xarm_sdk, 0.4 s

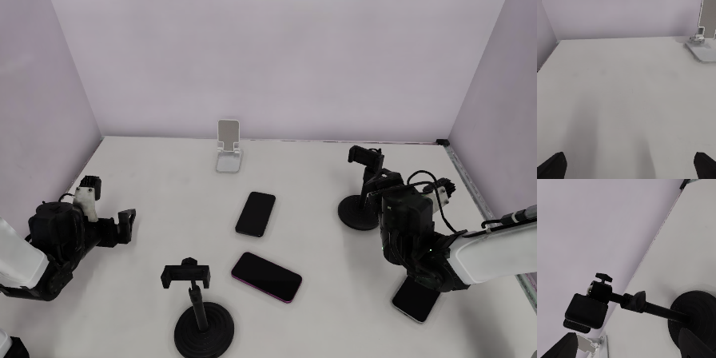R 366 -237 178, 97 -16 -17, -23 -46 -86, 76. L 373 366 84, 94 -9 -33, -9 -100 1, 94. Camera -170 4 676, 75 1 -67, 2 -100 1
right.set_servo_cartesian([366.2, -236.5, 178.5, -101.4, -29.2, -93.7])
right.set_gripper_position(687)
left.set_servo_cartesian([372.5, 365.9, 83.5, 177.5, -70.5, -2.7])
left.set_gripper_position(850)

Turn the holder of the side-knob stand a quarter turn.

right.set_servo_cartesian([382.2, -184.9, 201.1, -99.0, -3.2, -106.5])
right.set_gripper_position(682)
